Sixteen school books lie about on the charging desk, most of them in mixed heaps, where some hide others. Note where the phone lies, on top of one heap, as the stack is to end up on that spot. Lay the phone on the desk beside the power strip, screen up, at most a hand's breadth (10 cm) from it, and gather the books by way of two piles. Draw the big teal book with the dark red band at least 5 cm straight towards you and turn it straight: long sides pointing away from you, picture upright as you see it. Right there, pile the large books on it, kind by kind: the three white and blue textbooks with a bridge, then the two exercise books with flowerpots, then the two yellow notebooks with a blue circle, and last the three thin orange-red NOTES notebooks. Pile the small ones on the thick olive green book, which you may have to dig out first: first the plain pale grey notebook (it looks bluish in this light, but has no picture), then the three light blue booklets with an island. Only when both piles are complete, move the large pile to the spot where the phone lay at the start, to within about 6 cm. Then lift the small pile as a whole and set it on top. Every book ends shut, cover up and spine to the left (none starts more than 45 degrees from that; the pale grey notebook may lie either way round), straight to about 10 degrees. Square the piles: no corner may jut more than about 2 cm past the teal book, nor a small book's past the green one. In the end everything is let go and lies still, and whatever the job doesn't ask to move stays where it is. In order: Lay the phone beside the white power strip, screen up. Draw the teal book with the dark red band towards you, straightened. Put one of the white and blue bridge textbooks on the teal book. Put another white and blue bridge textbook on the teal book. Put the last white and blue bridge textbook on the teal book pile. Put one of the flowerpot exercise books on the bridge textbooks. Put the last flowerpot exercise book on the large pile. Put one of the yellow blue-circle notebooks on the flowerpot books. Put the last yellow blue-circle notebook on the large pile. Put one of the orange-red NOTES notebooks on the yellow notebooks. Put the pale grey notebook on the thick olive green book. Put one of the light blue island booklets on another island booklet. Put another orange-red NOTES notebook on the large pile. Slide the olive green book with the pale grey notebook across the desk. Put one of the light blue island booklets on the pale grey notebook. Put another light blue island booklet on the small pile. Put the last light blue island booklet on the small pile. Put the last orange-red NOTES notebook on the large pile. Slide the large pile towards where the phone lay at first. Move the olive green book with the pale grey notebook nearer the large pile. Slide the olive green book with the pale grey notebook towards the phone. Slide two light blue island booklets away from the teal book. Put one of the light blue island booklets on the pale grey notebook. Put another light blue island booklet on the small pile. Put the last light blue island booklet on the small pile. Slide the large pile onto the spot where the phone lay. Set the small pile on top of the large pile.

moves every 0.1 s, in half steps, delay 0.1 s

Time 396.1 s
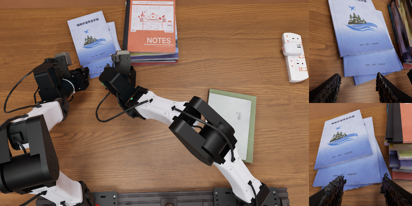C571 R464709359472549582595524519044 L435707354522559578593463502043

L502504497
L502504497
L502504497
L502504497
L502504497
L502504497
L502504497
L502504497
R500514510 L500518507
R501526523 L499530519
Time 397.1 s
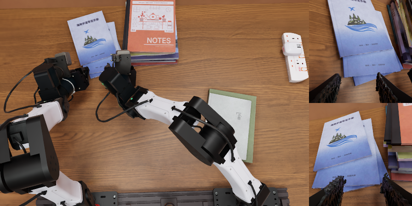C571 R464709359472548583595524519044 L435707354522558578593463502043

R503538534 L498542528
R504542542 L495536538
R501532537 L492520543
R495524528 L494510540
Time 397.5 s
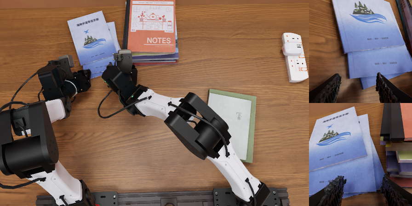C571 R465718365473549583596523517044 L434717357522561576593462503043

R493512517 L496502529
R491504509 L498498523
R494502505 L498496520
R495504507 L499496519
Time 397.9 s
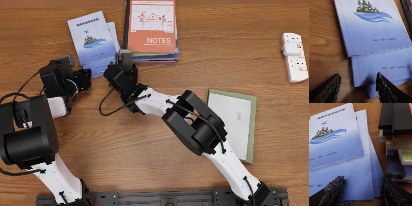C571 R464720366473549583596523518044 L434719358522560577593462503043

R497502505 L499494519
R498500503 L501494516
R498500503 L501492516
R498500503 L501492513
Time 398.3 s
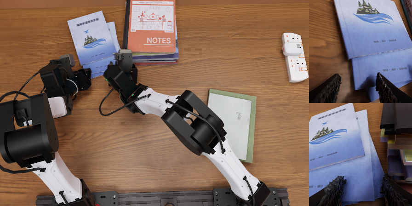C571 R464720367472549583596523518044 L434719359522560577593463503043

R498500503 L501492513
R498500503 L501492513
L499492512
L497494508
L497498505
hold
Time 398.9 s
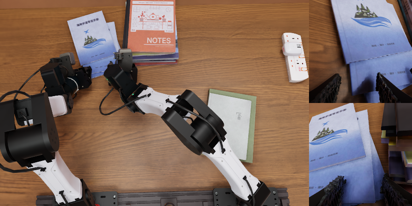C571 R464720367472549583595524519044 L434718360522559578593463502043

hold
hold
hold
R493500493 L513500499
R485500487499502502500 L524502497
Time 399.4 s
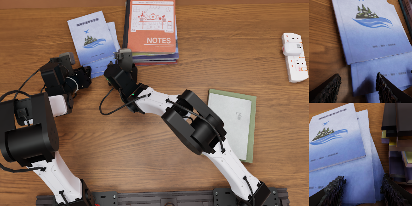C571 R464720367471549583595524519044 L435718361521559578593463503043

R475500480497496505500 L531500498500504497500
R467498477495494507500 L531500495499508494500
R462496473495490507500 L526500491500508493500
R461494472497490508500 L529498491500510493500
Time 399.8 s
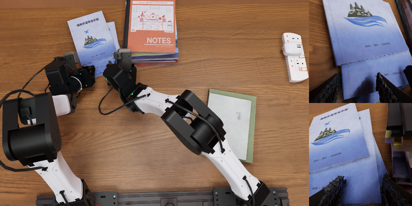C571 R463720367471549582595525519044 L437718361522559578593463502043

R451490465495484511500 L541496490501516488500
R437488458494480515500 L552494488500520486500
R439484447494478515500 L553492476500522486500
R442478437493478517500 L554490465500524486500
R444474419491476516500 L556488449500526486500
R446470403490476517500 L558488431502526484500
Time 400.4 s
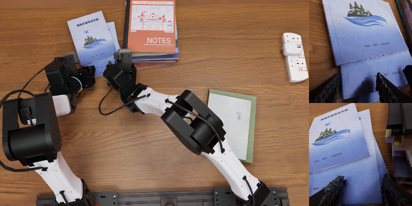C571 R463720366470548582595526519044 L438718359523559577592462502043

R447470391487474518500 L556486424503528485500
R446472389487474518500 L554488423502530487500
R448470390487474518500 L553486425502530487500
R450468391489474519500 L553484425504530488500
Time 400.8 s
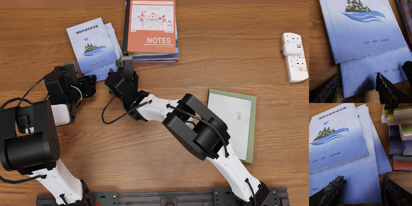C571 R464721357468551580594528520044 L439719350526560575592461500043

R451466392488476521500 L554486423505530486500
R452464395488476521500 L554486423504532488500
R453462396488476521500 L551488424502530487500
R455464394489476519500 L553488422502530487500
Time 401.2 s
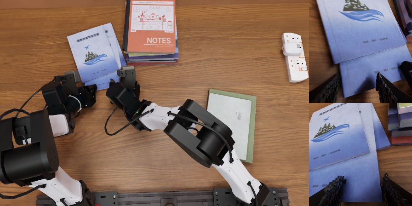C571 R466721346465553577593530521044 L441719339530561573591460497043

R456464396489476519500 L553488422503530485500
R457464394489476519500 L552490419503530485500
R459466395488476521500 L554490420503530485500
R459466395488476521500 L554490420503530485500
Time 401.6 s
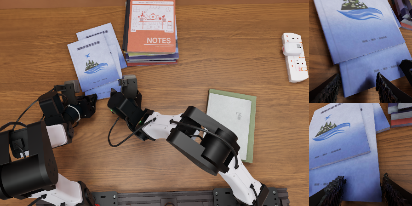C571 R467721338463555575592532523044 L442719331532562572591459494043

R461468396488476521500 L554490420503530485500
R462468395488476521500 L553490418503530485500
R462468395486476520500 L553490418505528486500
R465470394486478520500 L553490418506528485500
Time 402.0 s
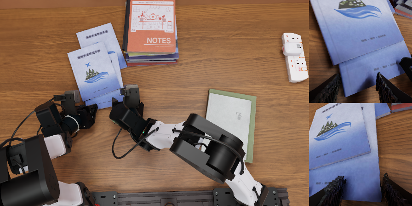C571 R468721327459556572591535524044 L443719321535563569591459491043

R465470394486478520500 L552492419504528483500
R466470395486478520500 L554492420504528483500
R467470398486478520500 L554490423507528483500
R467472401486478520500 L555492426507526483500
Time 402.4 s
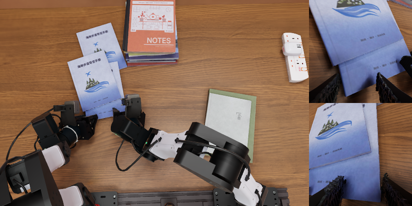C571 R469721319457557570590537525044 L444719313538564567590458489043

R466472413487478518500 L554492438507526483500
R467472423487480518500 L551490448507524483500
R479482443492486511500 L537492465508518489500
R494494459495492504500 L526494477506512495500
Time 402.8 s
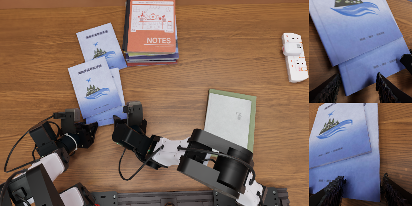C571 R469721314456558568589538525044 L444719307539564566590459486043

R506496470497496500500 L515498482504508498500
R518500478500500497500 L504502483503504500500
R527496482 L486488495513504506500
R534494483 L470476508522506511500
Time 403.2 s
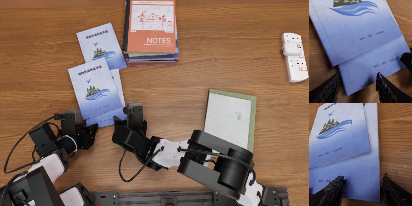C571 R470721314456558569589538525044 L444719307539564566591461485043

R532476486499498502500 L455448525533506519500
R523456492501498506500 L450422540540508526500
R507420497505498513500 L455388549547508531500
R495390504509500519500 L461368551549508532500
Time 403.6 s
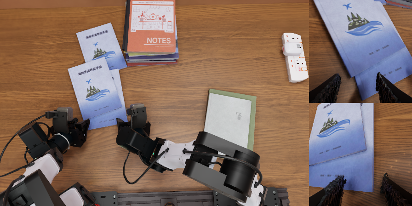C571 R472718312454557568588540526044 L436710312532557576594474480043

R511404498504500505500 L513424482501506496500
R527430490495500489500 L560488415450504460500
R519448494497500493500 L552506426460504467500
R502450501 L514486480494504491500
